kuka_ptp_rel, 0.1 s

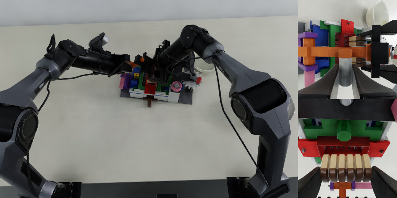R joints 26 122 -96 32 58 106, 394 -13 127, 4 50 -86, -99 11 2, 64. L joints -11 105 -72 -55 49 23, 385 82 161, 20 -66 -73, -11 -75 65, 15. Camera -17 -1 830, 40 1 -92, -2 -100 -2

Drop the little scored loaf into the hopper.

R: PTP_REL {A1 -0.04, A2 -0.04, A3 0.07, A4 0.00, A5 0.04, A6 -0.03}
R: GRIP(59.3)
L: GRIP(0.0)
